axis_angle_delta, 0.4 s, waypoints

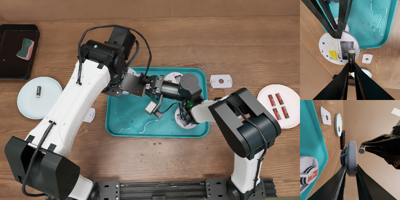R 355 78 145, 28 96 -2, -11 5 99, 23. L 338 147 185, 19 11 -98, -95 26 -16, 13. Camera 63 35 809, 33 0 -94, -3 -100 -1

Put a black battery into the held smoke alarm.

right position: 0.0 0.0 0.0; gripper: 0.0
left position: 0.2 -0.6 0.5; rotation: -0.61 -0.48 -0.63 1.6; gripper: 0.0
